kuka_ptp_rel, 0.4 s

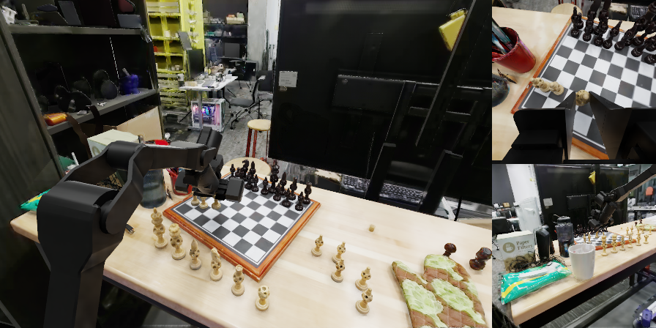R joints 8 118 92 -29 0 -1, 523 70 95, 57 8 -82, 15 -99 1, 17. Camera 13 -218 524, 82 31 -48, 38 -93 4

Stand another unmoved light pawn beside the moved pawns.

PTP_REL {A1 -1.15, A2 -0.80, A3 -1.46, A4 0.46, A5 -0.18, A6 0.36}
GRIP(0.0)
